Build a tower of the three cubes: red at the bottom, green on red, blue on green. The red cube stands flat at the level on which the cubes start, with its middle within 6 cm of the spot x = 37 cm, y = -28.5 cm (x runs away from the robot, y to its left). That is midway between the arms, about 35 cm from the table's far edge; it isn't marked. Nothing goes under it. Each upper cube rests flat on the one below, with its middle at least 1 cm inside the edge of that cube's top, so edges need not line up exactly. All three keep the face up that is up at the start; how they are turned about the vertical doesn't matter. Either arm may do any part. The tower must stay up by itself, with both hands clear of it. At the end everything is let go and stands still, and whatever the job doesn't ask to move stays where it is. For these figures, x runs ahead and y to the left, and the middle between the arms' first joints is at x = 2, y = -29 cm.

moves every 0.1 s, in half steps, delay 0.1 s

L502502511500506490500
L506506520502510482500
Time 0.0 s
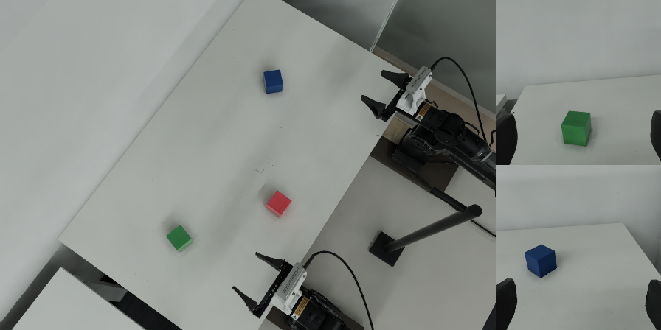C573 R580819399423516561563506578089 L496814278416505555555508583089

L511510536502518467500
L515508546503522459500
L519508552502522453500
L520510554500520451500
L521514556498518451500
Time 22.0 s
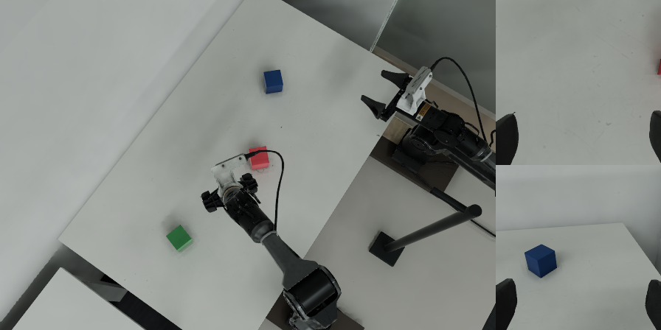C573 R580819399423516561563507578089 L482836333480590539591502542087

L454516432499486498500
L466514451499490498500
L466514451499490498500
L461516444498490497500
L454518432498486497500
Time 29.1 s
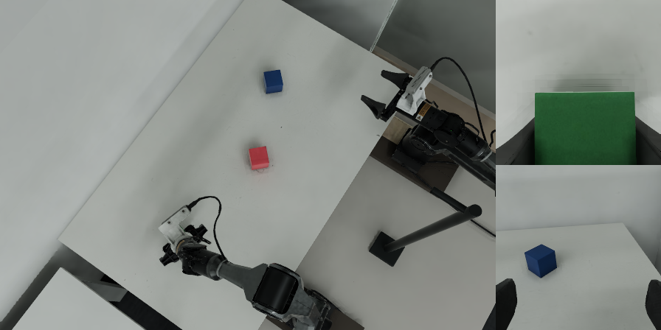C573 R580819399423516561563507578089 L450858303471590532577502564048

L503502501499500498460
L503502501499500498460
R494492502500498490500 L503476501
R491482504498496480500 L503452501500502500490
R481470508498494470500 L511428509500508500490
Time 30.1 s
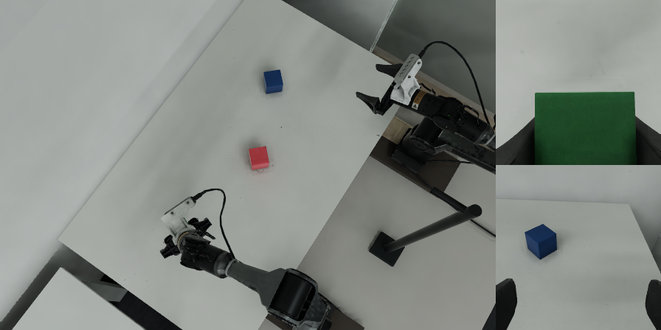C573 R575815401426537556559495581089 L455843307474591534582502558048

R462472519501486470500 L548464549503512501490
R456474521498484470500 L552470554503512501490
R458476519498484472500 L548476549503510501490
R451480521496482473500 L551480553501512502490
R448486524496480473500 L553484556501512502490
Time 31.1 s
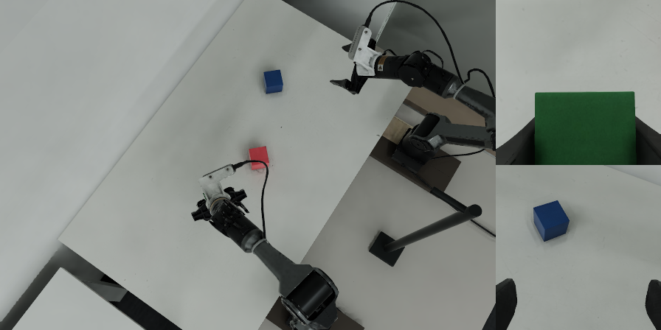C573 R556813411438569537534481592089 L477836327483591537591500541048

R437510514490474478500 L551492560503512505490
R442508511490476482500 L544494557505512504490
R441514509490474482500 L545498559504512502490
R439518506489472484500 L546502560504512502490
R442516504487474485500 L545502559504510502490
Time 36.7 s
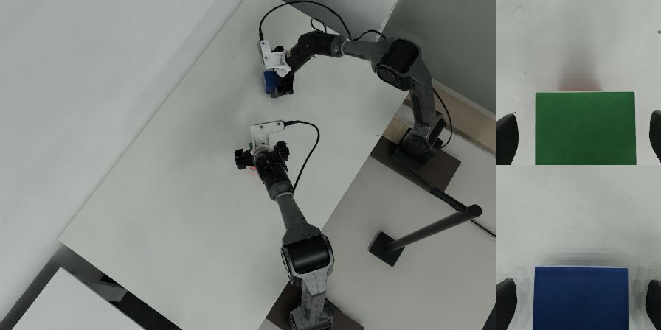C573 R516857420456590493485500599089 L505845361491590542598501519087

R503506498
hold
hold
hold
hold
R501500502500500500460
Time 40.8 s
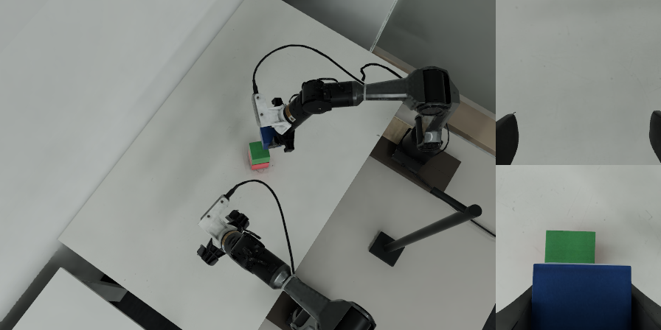C573 R512825364459591490482503598048 L477825302465589529566501575087

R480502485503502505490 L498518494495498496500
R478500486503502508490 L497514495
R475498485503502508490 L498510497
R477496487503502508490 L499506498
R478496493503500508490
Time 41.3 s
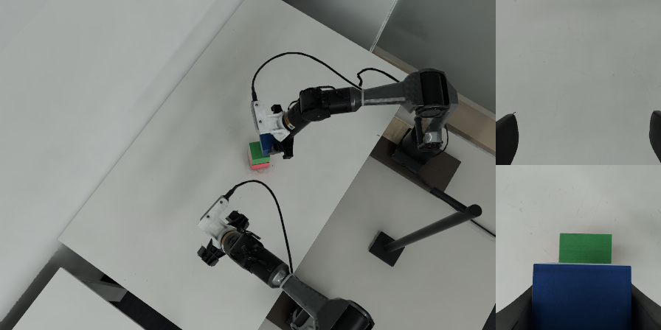C573 R511826360460591490482503598048 L477827302466590527565502576087

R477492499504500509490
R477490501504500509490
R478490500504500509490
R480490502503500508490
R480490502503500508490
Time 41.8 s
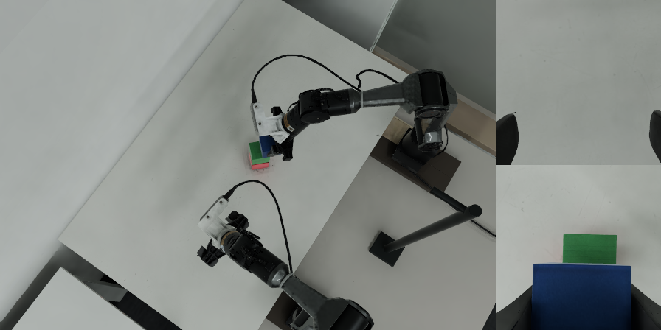C573 R511827359460591490483503598048 L477827301466590527565502576087

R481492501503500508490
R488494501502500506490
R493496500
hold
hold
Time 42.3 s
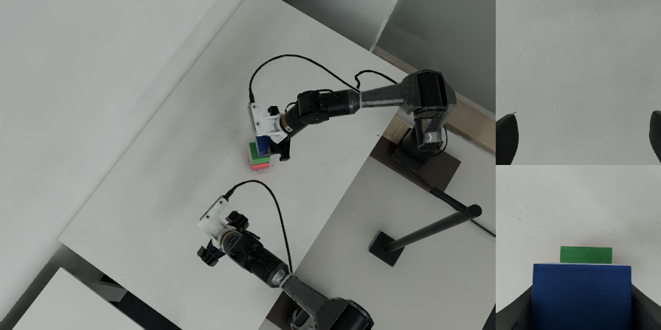C573 R509826359457590491482501598048 L477827301466590527565502576087

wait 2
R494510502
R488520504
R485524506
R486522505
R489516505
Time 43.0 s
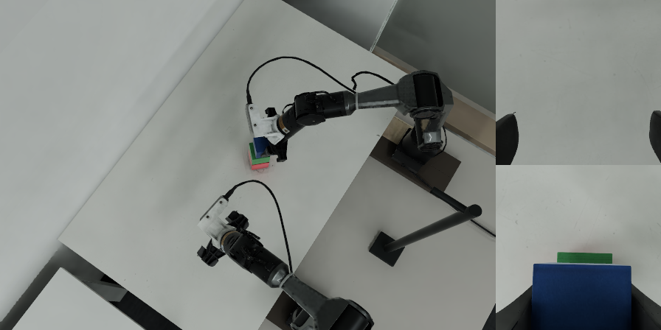C573 R507829359457590491483501598048 L477827301466590527565502576087

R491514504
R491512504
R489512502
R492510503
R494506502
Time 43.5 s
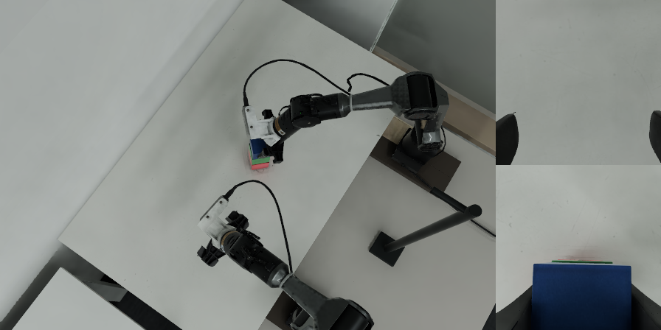C573 R505833360457590492483501599048 L477827301466590527565502576087

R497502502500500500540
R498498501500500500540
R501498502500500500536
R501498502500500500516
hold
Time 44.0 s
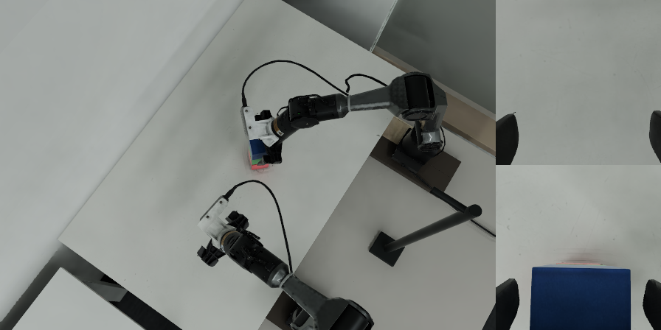C573 R504833360457590492483501599087 L477827301466590527565502576087

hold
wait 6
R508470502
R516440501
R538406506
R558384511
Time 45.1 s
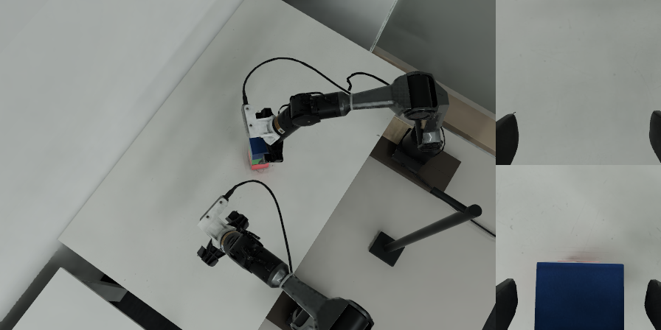C573 R505828360457590492483501598088 L477827301466590527565502576087

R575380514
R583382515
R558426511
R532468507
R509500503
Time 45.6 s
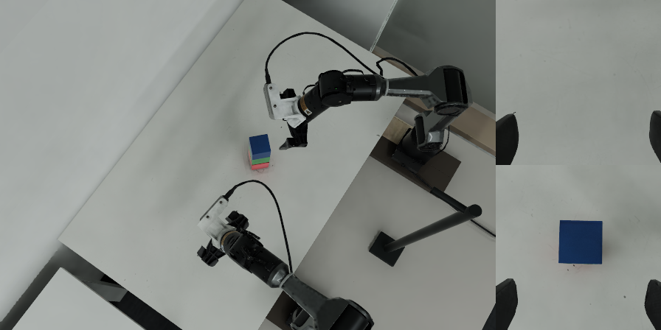C573 R517805362455589491483501598088 L477827301466590527565502576087

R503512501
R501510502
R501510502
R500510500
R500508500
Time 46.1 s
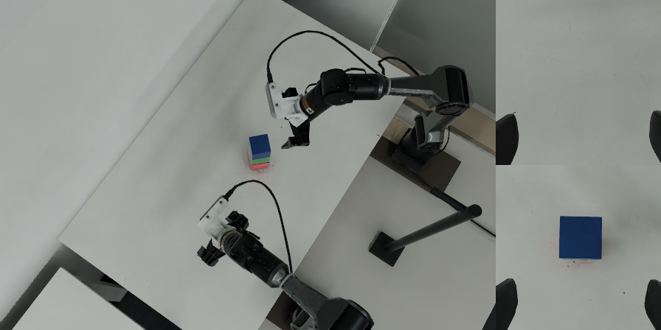C573 R518805362456589491483501598088 L477827301466590527565502576087

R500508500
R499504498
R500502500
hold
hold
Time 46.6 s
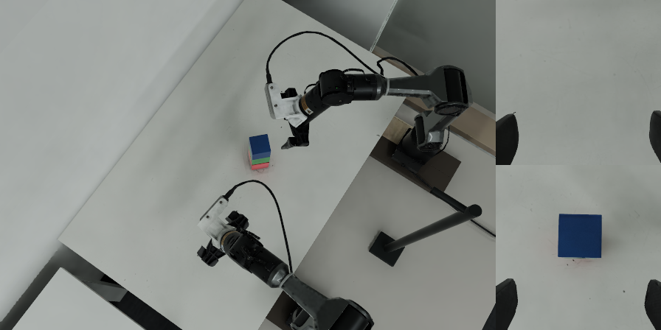C573 R518806362457590492483501598088 L477827301466590527565502576087

hold
hold
hold
hold
hold
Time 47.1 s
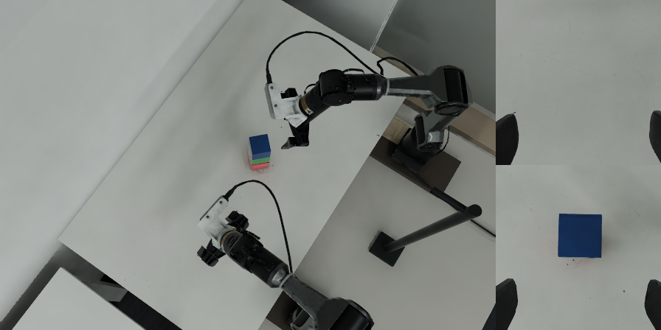C573 R518806362457590492483501598088 L477827301466590527565502576087

hold
hold
hold
hold
hold
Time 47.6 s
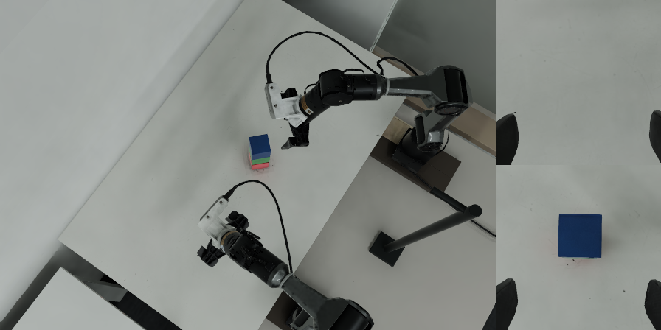C573 R518806362457590492483501598088 L477827301466590527565502576087

done
